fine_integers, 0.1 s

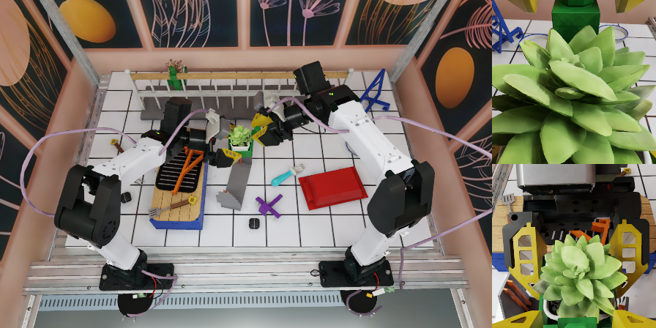R 312 -31 260, -2 86 -51, 100 1 -3, 36. L 309 21 195, 1 -96 -29, -100 -1 2, 60. Camera -164 1 945, 48 0 -88, -1 -100 0
31211,-3101,25973,-15924,-15723,-8725,3615,30909,2115,19487,14417,-14046,10470,5987

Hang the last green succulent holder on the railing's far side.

31076,-3179,26741,-15823,-15817,-8988,3498,30901,2114,19491,14412,-14046,10468,4612
